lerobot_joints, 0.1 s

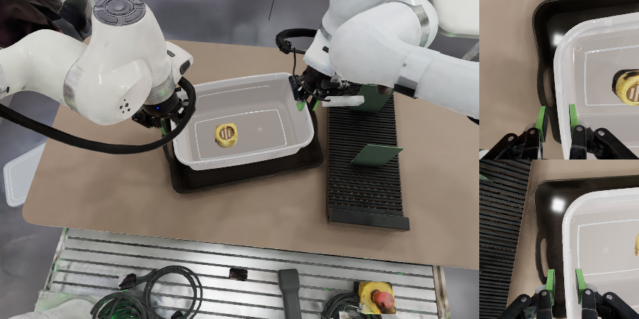R joints -27 41 65 -92 -27 106 -154, 573 -119 241, -18 12 -98, -27 95 17, 27. L joints -33 -1 9 -127 1 126 -40, 480 200 236, 0 1 -100, 29 -96 -1, 31. Camera 162 -2 889, 36 4 -93, 11 -99 -1
{"right_j1.pos": -26.6, "right_j2.pos": 41.3, "right_j3.pos": 64.9, "right_j4.pos": -92.1, "right_j5.pos": -26.6, "right_j6.pos": 106.5, "right_j7.pos": -154.4, "right_grip.pos": 32, "left_j1.pos": -32.5, "left_j2.pos": -0.6, "left_j3.pos": 8.7, "left_j4.pos": -126.9, "left_j5.pos": 1.3, "left_j6.pos": 126.3, "left_j7.pos": -40.0, "left_grip.pos": 37}

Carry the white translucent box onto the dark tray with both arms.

{"right_j1.pos": -27.8, "right_j2.pos": 43.7, "right_j3.pos": 68.0, "right_j4.pos": -91.0, "right_j5.pos": -29.4, "right_j6.pos": 104.6, "right_j7.pos": -153.2, "right_grip.pos": 55, "left_j1.pos": -32.7, "left_j2.pos": -1.0, "left_j3.pos": 8.6, "left_j4.pos": -126.2, "left_j5.pos": 0.9, "left_j6.pos": 125.3, "left_j7.pos": -39.9, "left_grip.pos": 55}
